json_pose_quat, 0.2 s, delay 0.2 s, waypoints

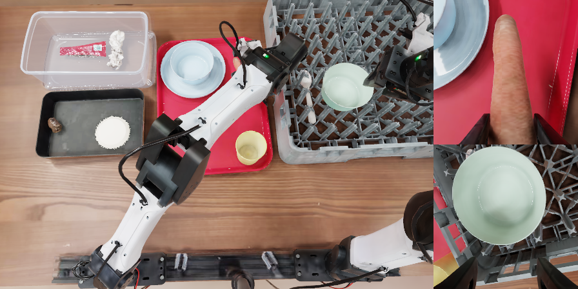R 357 -309 228, 23 17 -96, -35 -90 -24, 44. L 450 -55 81, 47 15 -87, 24 -97 -4, 32. Camera 63 31 783, 30 -1 -95, -2 -100 0
{"right": {"position": [0.357, -0.309, 0.228], "rotation": [0.107, -0.971, 0.191, -0.098], "gripper": 0.044}, "left": {"position": [0.450, -0.055, 0.081], "rotation": [0.047, -0.961, -0.111, -0.250], "gripper": 0.032}}

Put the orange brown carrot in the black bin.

{"right": {"position": [0.355, -0.310, 0.229], "rotation": [0.101, -0.971, 0.190, -0.100]}, "left": {"position": [0.451, -0.053, 0.092], "rotation": [0.034, -0.963, -0.108, -0.246], "gripper": 0.000}}
